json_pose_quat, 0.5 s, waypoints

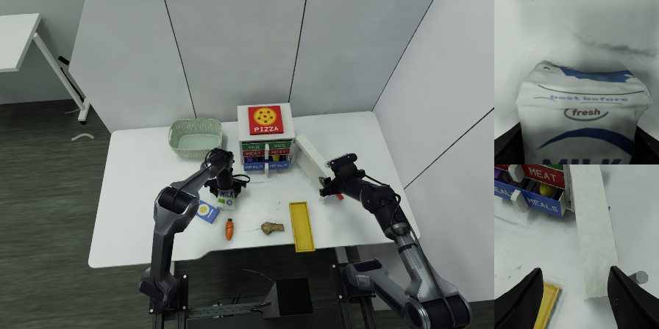R 280 -237 229, 63 24 -74, 37 -93 1, 50. L 335 103 19, -17 1 -99, -8 -100 0, 64. Camera -99 32 1038, 48 -1 -88, -7 -100 -2
{"right": {"position": [0.280, -0.237, 0.229], "rotation": [0.065, -0.916, -0.174, -0.355], "gripper": 0.050}, "left": {"position": [0.335, 0.103, 0.019], "rotation": [0.004, -0.995, 0.041, 0.086], "gripper": 0.064}}

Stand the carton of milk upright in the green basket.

{"right": {"position": [0.280, -0.236, 0.229], "rotation": [0.067, -0.917, -0.171, -0.355]}, "left": {"position": [0.343, 0.107, 0.059], "rotation": [-0.007, -0.998, 0.047, -0.035], "gripper": 0.053}}
